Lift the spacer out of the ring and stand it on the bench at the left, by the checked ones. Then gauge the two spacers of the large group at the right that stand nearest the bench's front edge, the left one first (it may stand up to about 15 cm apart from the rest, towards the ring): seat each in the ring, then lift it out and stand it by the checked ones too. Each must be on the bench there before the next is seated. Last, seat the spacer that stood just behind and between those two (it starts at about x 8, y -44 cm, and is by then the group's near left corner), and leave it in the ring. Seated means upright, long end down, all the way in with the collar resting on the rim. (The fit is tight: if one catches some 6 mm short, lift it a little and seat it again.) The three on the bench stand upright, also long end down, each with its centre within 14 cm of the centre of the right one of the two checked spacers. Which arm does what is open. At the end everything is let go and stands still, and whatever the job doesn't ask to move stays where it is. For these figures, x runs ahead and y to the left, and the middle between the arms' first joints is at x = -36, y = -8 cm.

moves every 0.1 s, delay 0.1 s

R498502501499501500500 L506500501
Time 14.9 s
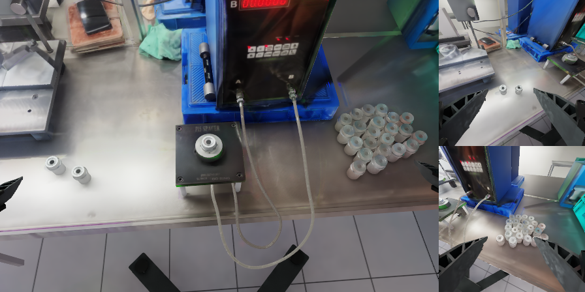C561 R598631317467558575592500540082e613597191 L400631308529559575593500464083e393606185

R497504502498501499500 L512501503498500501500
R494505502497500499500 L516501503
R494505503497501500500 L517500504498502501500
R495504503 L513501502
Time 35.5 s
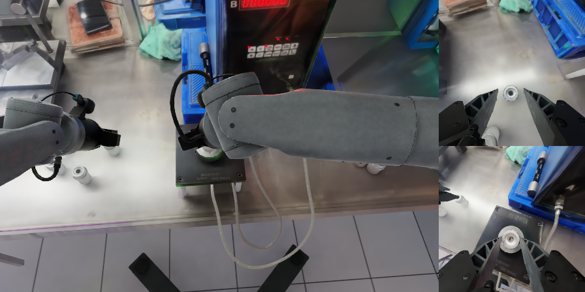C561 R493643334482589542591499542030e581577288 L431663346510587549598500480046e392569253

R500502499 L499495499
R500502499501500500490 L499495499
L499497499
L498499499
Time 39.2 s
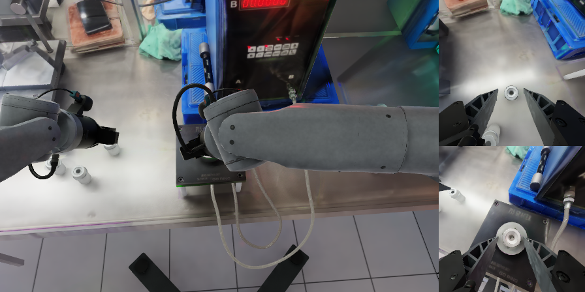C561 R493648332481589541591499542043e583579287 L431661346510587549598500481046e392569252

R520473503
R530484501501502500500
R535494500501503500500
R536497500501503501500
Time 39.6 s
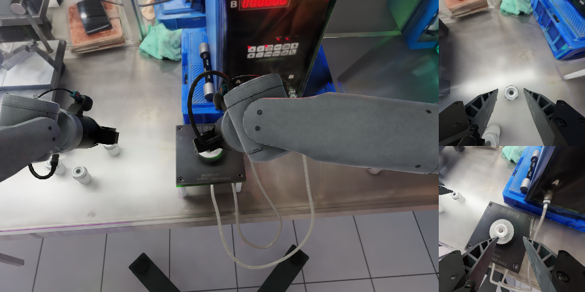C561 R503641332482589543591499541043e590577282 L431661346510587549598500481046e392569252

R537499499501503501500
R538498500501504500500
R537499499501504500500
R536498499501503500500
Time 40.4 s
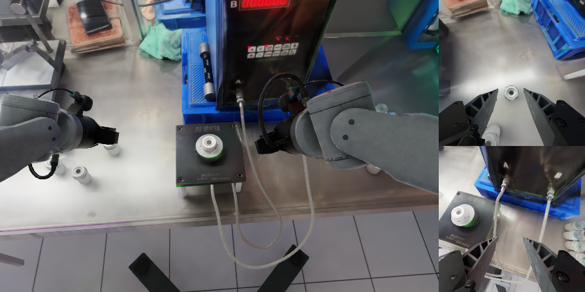C561 R531642331484588544594500535043e610581263 L431661346510587549598500481046e392569252

R537499499501504500500
R537500499501503501500
R537502500501504501500
R538504499500504500500
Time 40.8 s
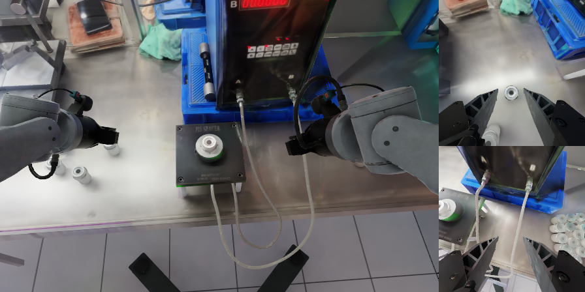C561 R543642330485588546595500532043e615583253 L431661346510587549598500481046e392569252

R537506498500503500500
R537507500500504500500
R538509500500505500500
R537510501500504500500
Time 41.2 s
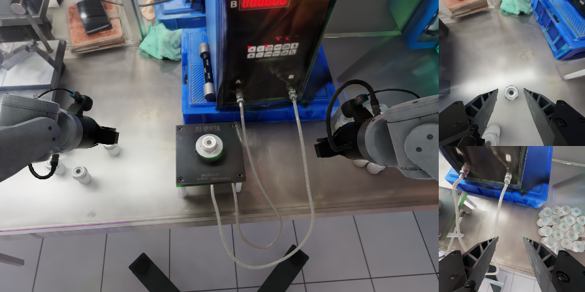C561 R558645330487587547596500528043e620586242 L431661346510587549598500481046e392569252

R537512500500503501500
R536513501
R537514500
R537514500
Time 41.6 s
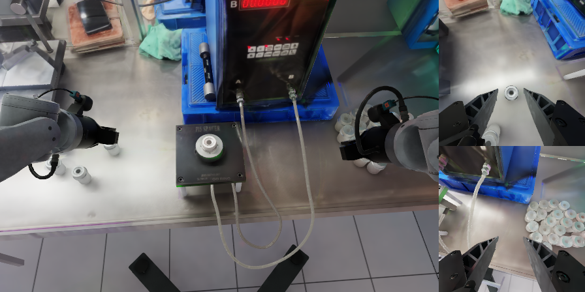C561 R571650331486587547596500527043e621588234 L431661346510587549598500481046e392569252

R537514500
R537514500
R533514500
R529513501
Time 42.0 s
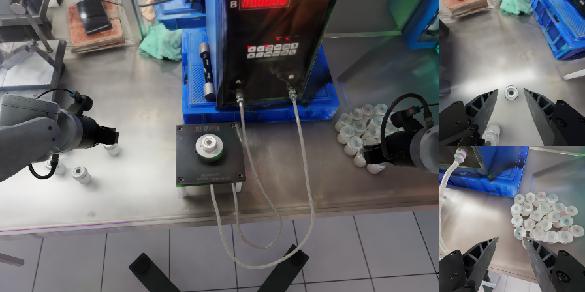C561 R582654331486587547596500527043e622589229 L431661346510587549598500481046e392569252

R519508501
R516507501
R514507501
R512506500
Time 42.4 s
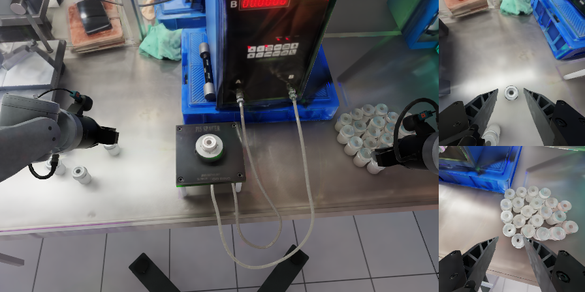C561 R590659332487587547596501527043e622589227 L431661346510587549598500481046e392569252

R509506501
R508506501
R507505501
R505504501
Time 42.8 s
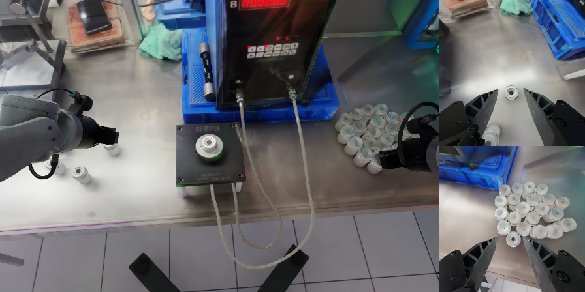C561 R592660332487587547597501526043e622589227 L431661346510587549598500481046e392569252

R505505501
R504504501
R503504501
R502505502
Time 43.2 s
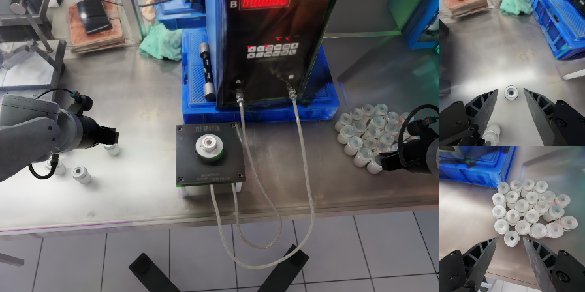C561 R593662332487587547597501526043e622589227 L431661346510587549598500481046e392569252

R502505501
R502502501
R502500502
R502500502
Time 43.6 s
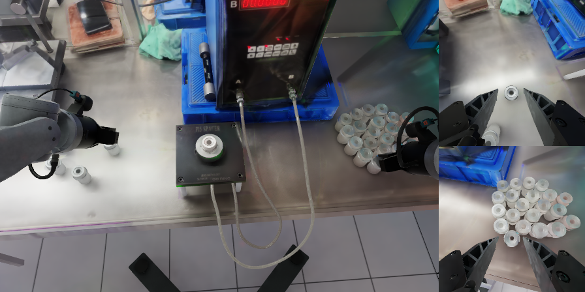C561 R593664332487587547597500526043e622589228 L431661346510587549598500481046e392569254

R502500502
R502500501
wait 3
L509497502500501500500e503499504
L532488505501503500500e508497512
L562477505502506500500e516494522
L589470498502509500500e524493529
L603469486501511500500e529495533
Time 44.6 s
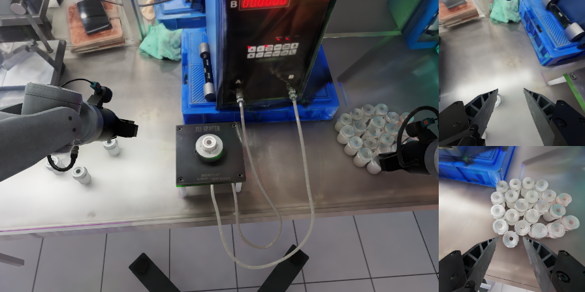C561 R593664332487587547597500526043e622589228 L451653348512586550597501476046e397568260

L606472472500513500500e531498533
L595476462499513500500e530500529
L575482462498511499500e526501523
L546489473498508499500e517501514
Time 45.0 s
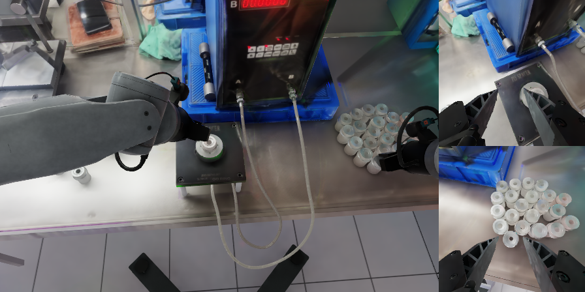C561 R593664332487587547597500526043e622589228 L488643336519587546592500462046e407567270

L519496488499504500500e508501506
L505500496
L502501498
L502500499
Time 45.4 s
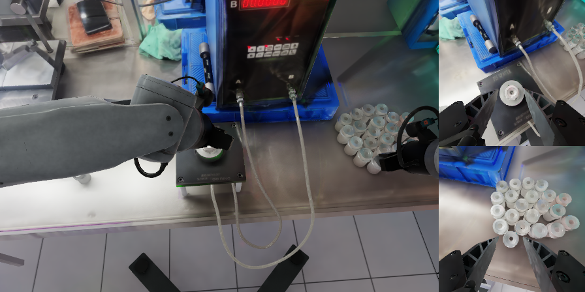C561 R593664332487587547597500526043e622589228 L492642334521587545591500459046e410567273

L502500499
L502500499
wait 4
L500505500
L500510501
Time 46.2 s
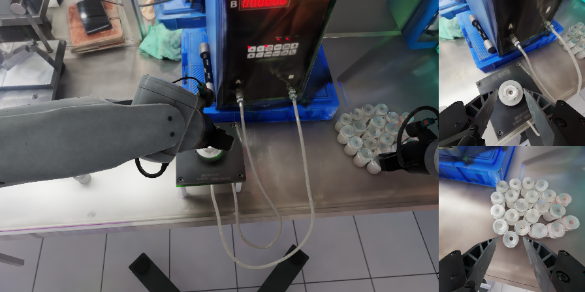C561 R593664332487587547597500526043e622589228 L493642334521587545591500458046e410567273

R500505500500502500500 L500512500
R500509500500504500500 L500511500e505493501
R498513499 L500510500e506492501
R496513499 L498509501
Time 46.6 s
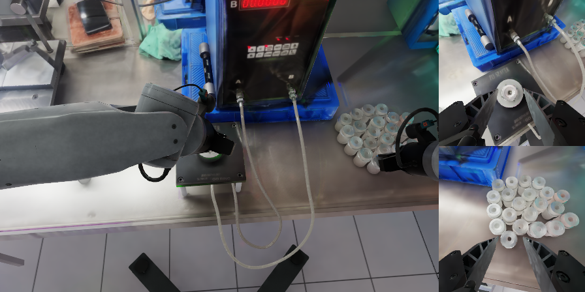C561 R594666332489587548598500522043e622589228 L493647333521587544591499458046e411567274

R498509499499500500492 L499507501501499500490
R500506499499500499492 L500506500500500500489
R499502500500500500472 L500504499500500500471
R499501500500500500476 L499502500500500500476e503493500
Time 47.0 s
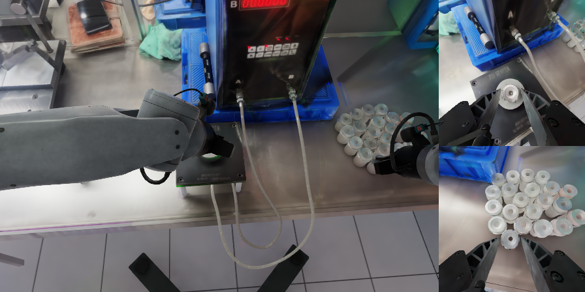C561 R593669332489587547598500522030e622589229 L493648334520587545591500459030e412566275

R499500500500500500483 L500501500500500500483e504492499
R499500500500500500483 L500501500500500501483
R499498499500500500483 L501498501500500500483
R499495499 L501496502
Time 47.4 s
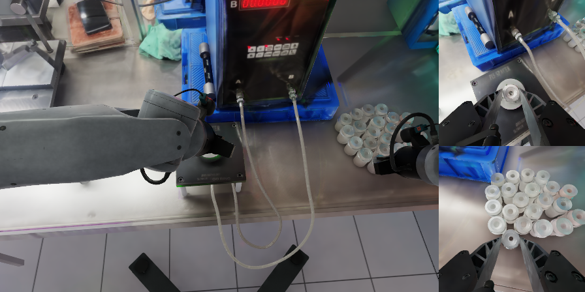C561 R594669332490587547598500522030e622589229 L493648334520587545591500459030e413565274

R499490499 L501491502
R499485501 L501487502
R499482501 L501484502
R499482501 L501483502
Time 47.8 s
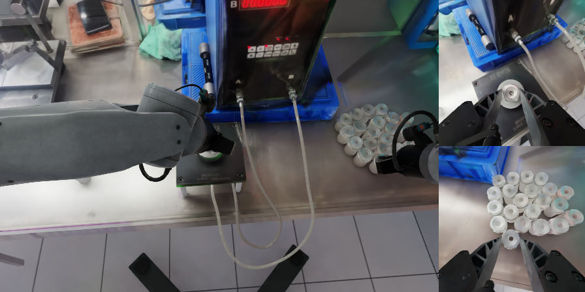C561 R594666331490588546598500522030e622589228 L493646334520587544591500459030e413564274

R500488501 L501488503
R500487501 L500489502
R499485500 L500486502
R498485502 L500487502
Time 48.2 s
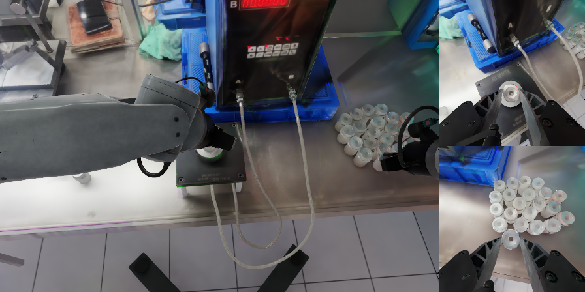C561 R594661331490588546598500522030e622589226 L493641334521587544591500458030e412561273

R499486502 L499489502
R499484501 L498489501
R499483502 L499488501
R499489502 L499492501
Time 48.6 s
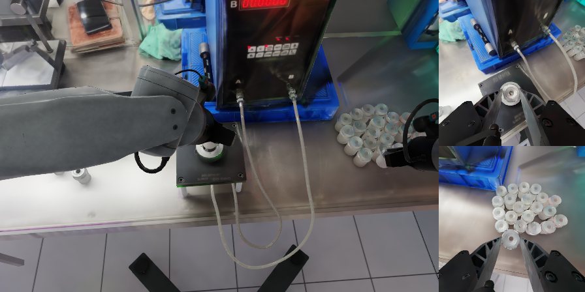C561 R594656331490588547598500522030e622589226 L493637334521587545591500459030e412560272

R500494501 L499496501
R499497501
R499497501
R499497501
R499497501
R499498501
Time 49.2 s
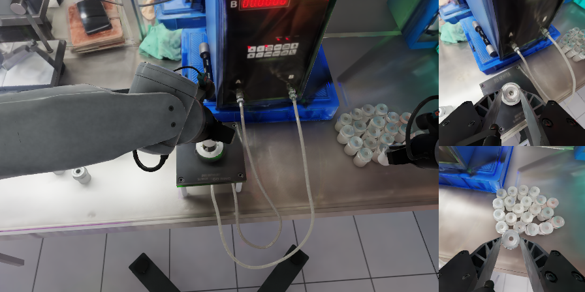C561 R594655331490588547598500522030e622589225 L493636334521587545591500459030e412559271

hold
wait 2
L490501505500499501490e496500497
L464505515502496501490e484501487
L430510525504491502490e468503474
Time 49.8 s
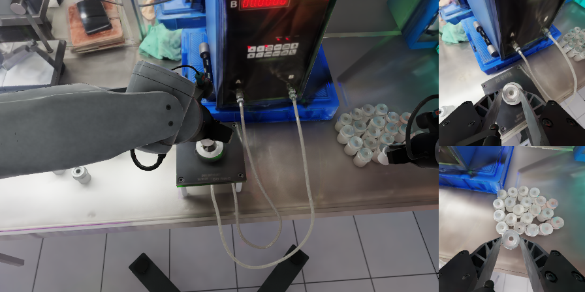C561 R594655331490587547598500522030e622589225 L490636335520587546591501459030e409560269

L403518522503488502490e458507462
L395525510500488501490e455513454
L398532495498488499490e458519451
L416535484497490498490e465522453
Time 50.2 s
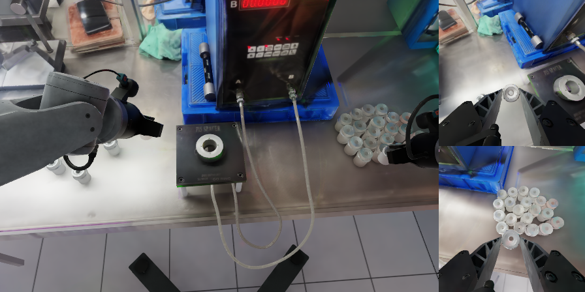C561 R594655331490587547598500522030e622589225 L448646340510585551596504474030e394564253

L440534478496493497490e475521462
L467523482497496497490e486515476
L487510491498498498490e494506490
L498502498
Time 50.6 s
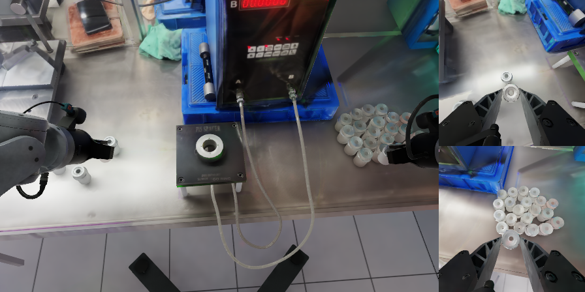C561 R594655331490587547598500522030e622589225 L431655333510587548598500480030e387570241

hold
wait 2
R487490500
R475481500
R463472501
